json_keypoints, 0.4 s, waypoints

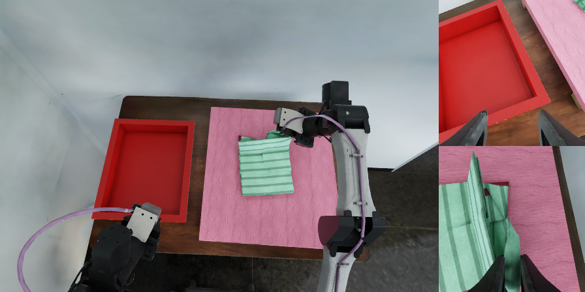R 511 -142 225, 27 56 -78, 96 -11 25, 11. L 220 209 244, 75 -14 -65, -29 -95 -14, 39. Camera 101 24 951, 43 3 -90, 7 -100 0
{"right": {"points": [479.3, -209.0, 318.7, 496.4, -139.8, 220.9, 526.6, -143.4, 228.7]}, "left": {"points": [130.5, 225.0, 322.1, 211.7, 180.4, 240.3, 229.1, 236.7, 248.5]}}

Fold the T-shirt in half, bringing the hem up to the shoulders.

{"right": {"points": [488.2, -208.3, 296.4, 506.3, -137.8, 200.5, 525.7, -140.5, 204.2]}, "left": {"points": [130.6, 225.0, 322.3, 211.7, 179.9, 240.5, 229.4, 237.1, 248.8]}}
